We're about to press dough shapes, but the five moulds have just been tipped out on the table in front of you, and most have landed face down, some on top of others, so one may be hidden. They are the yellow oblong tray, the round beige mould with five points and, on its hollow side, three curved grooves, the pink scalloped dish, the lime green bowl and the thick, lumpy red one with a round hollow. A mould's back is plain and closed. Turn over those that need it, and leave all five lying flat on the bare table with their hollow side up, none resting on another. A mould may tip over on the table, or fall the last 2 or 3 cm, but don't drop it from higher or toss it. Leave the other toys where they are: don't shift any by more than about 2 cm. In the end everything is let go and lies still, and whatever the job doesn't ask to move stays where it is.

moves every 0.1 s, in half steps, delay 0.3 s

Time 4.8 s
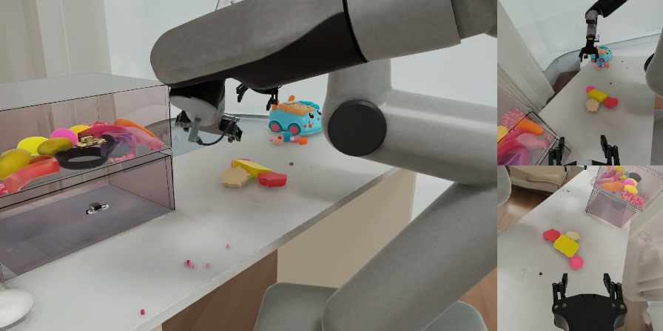C519 R505556539465560428406478527070e600485580 L485549444497549587597523491069e555490355

R496508478505494496500 L506514523497510499500
R497506482506494493500 L506514523497508497500
R498504484506496493500 L506516523497506497500
R497506486505496496500 L506516523497506499500
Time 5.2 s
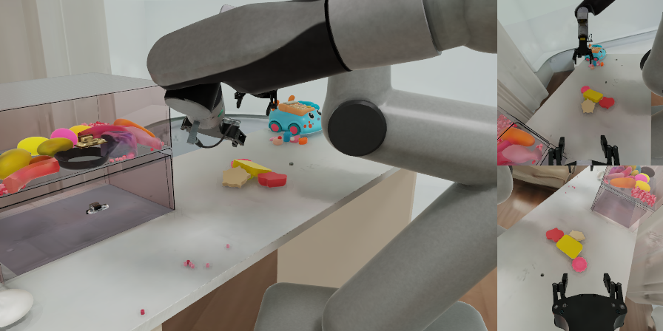C519 R504559534471564429404480522070e597486581 L487552449504551586596521483069e551493357

R497506486505496496500 L508514523497506499500
R497502492 L505508513
R498500494503498497500 L502508512497504497500e482502498
R500502496504500494500 L506514515495504498500e478502499
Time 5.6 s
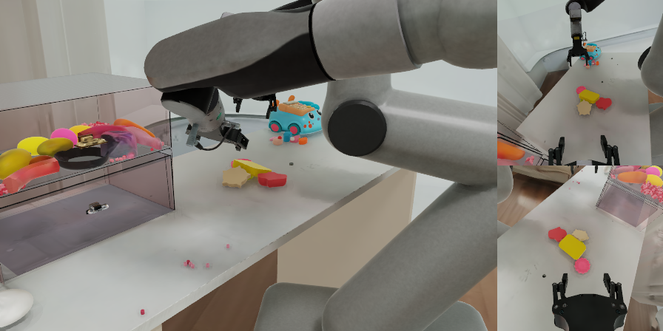C519 R504561531475568431403484519070e595487582 L489556453508553584596519478069e547496358

R500500494 L504512516495504498500
R500502494503498497500 L506510515
R500502496505500496500e489492510 L503510514497502499500
R499500496e489490510 L504510511
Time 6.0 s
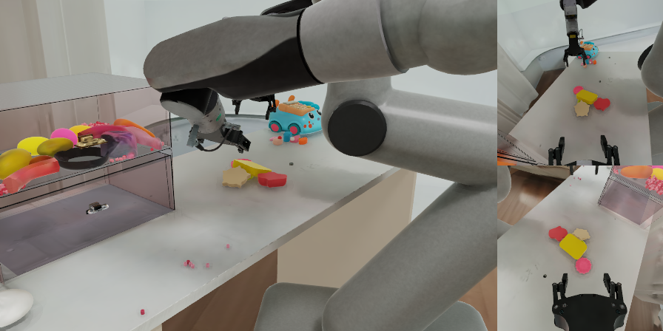C519 R504561530477570433403486519070e593487583 L490558456511556582595517475069e545497359

R502502493504500494500 L502508510496502495500
R501504491505500492500 L503508509493502492500e478502499
R497500491506500493500 L501504508493500494500e478498498
R497502492506500493500 L500504506494500496500
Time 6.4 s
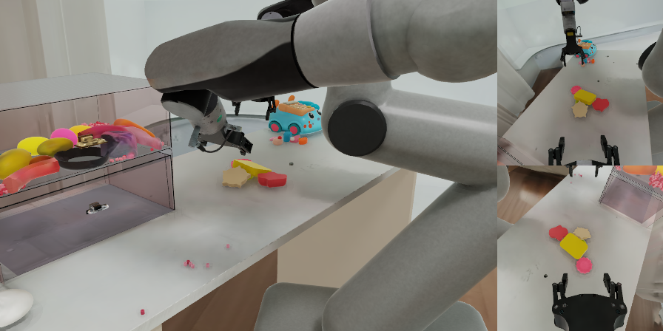C519 R504562529479573435402488519070e592487584 L491559458513557581595515474069e543498360

R499502492504500494500 L501504508494500496500
R497502492502502495500 L503504508496500495500
R497500492503502497500 L503502508497500497500
R499500492503502497500e489496506 L503504508497498497500
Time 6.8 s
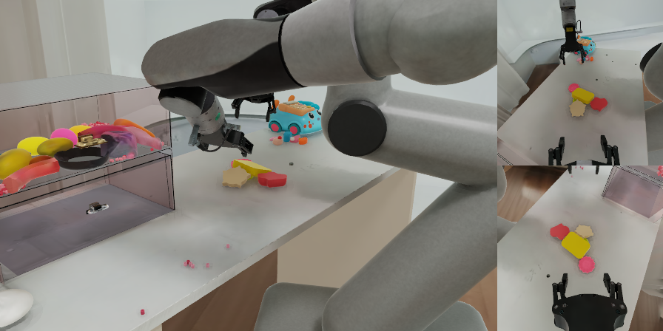C519 R504563528483577439402493519070e589488584 L491561459516561578596508474069e540499360

R499502492503502497500e488494509 L503504508497498497500e486496497
R500504494505500496500 L503504508497498497500e483496495
R500502494504500494500 L502504506497500497500
R498498494 L502500506
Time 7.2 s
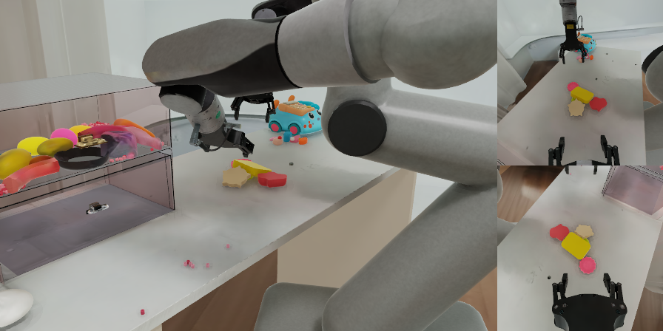C519 R504563527484579441402496521070e588488584 L492562461517562577597505475069e539500361

R496500495502502499500 L500502506497498497500
R500502494503502497500 L502504506496498495500
R501502491503502497500 L503502509499498496500
R499502492501502497500 L503504508497498497500
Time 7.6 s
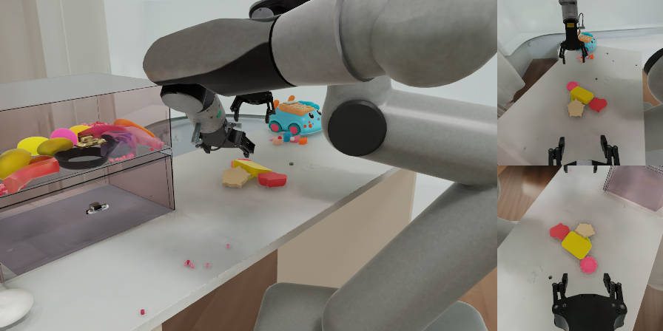C519 R503564526486581442402498522070e586488585 L492563461517563576597503476069e537499361

R498500494 L502502506e490496497
Re494494507 L500498504e492494495
Re494492507
hold
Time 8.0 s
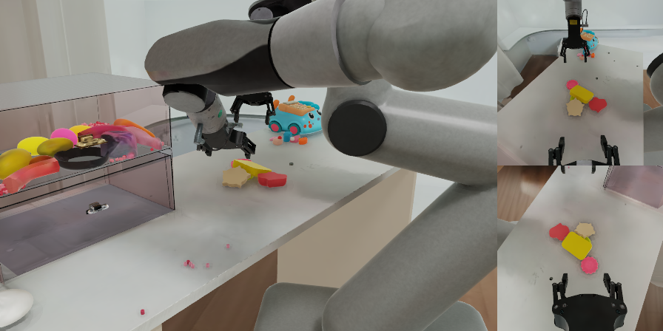C519 R503564525486582444403500523070e586489585 L492564463518564574597499477069e536500361

hold
hold
R499508492508492505500
R500518483514482510500
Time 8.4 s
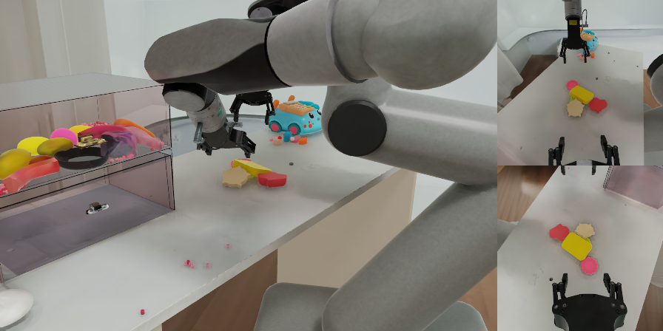C519 R503564525487582444403500523070e585489585 L492564463518565574597499477069e536500361

R500512477510482509500
R498510477508482510500
R498514477510480511500
R498512477510484509500
R498510477510484509500
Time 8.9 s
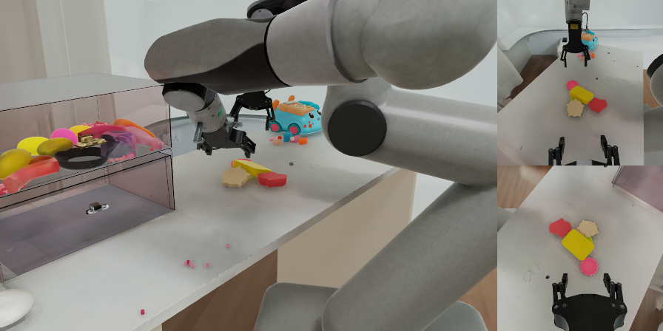C519 R503568523487586450401493513070e583491585 L492564463518565574597499477069e535500361

R498514477510480509500
R498512477507484508500
R499512479507486508500
R499512479509486507500
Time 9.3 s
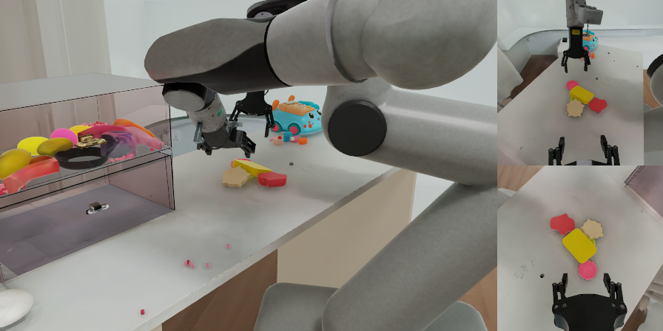C519 R503571519487589456401485499070e580493583 L492564463518565574597499477069e535500361

R499510479509486507500
R499506485504490505500
R501506485504488505500
R500510487510484509500e482502503
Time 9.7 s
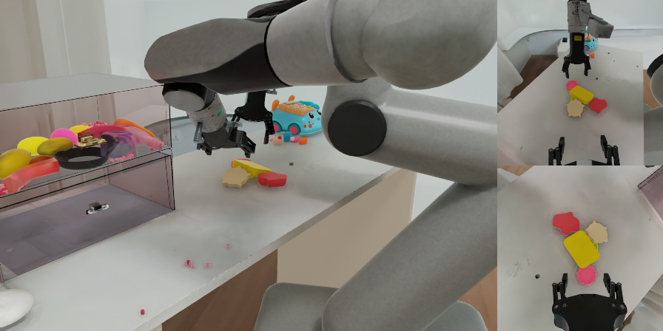C519 R502575516486591462403480486070e577497582 L492564463518565574597499477069e535500361

R501506487507486508500e482500504
R499504492509486507500
R499504492512482508500
R501504485512480508500
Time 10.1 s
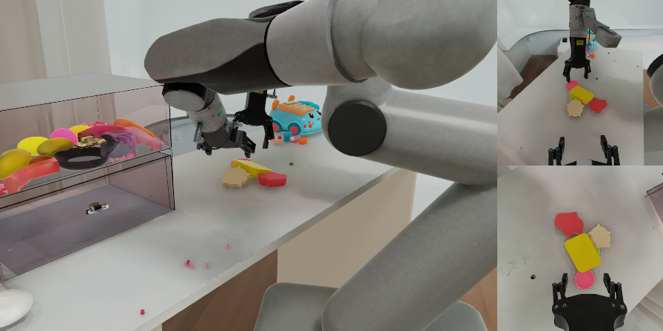C519 R502576513485593465406476476070e575498581 L492564463518565574597499477069e535500361

R500504487510480511500
R500504487510482509500
R500504489509484507500
R500500489504490505500
